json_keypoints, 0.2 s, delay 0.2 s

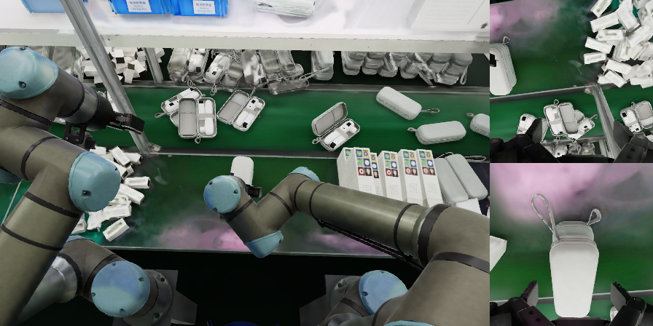R 307 47 127, 47 -6 -88, 12 99 0, 88. L 343 324 374, 38 -6 -92, 15 99 0, 87. Camera -92 14 964, 50 1 -86, 3 -100 0
{"right": {"points": [250.0, 53.7, 232.2, 300.5, -6.9, 127.0, 313.2, 100.0, 126.6]}, "left": {"points": [297.3, 331.2, 484.1, 351.4, 376.7, 373.4, 335.1, 271.2, 373.6]}}

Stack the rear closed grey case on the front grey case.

{"right": {"points": [247.7, 54.3, 250.1, 298.5, -6.1, 144.9, 311.1, 100.7, 144.6]}, "left": {"points": [297.2, 331.2, 484.2, 351.3, 377.0, 373.5, 335.0, 270.9, 373.7]}}
